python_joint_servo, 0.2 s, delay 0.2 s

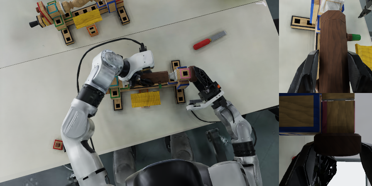R joints 10 -33 -12 -16 -54 -27 -1, 294 -180 113, 92 39 0, 0 0 100, 51. L joints -89 31 -72 37 -50 29 -72, 304 -43 116, -25 -69 -68, -96 11 25, 34. Camera 146 32 834, 16 -4 -99, -22 -98 0
right.servo_j([0.179, -0.573, -0.205, -0.274, -0.949, -0.478, -0.010])
right.gripper.move(0.051)
left.servo_j([-1.561, 0.540, -1.264, 0.641, -0.876, 0.509, -1.249])
left.gripper.move(0.034)

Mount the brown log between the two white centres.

right.gripper.move(0.009)
left.servo_j([-1.553, 0.573, -1.275, 0.643, -0.860, 0.482, -1.278])
left.gripper.move(0.000)
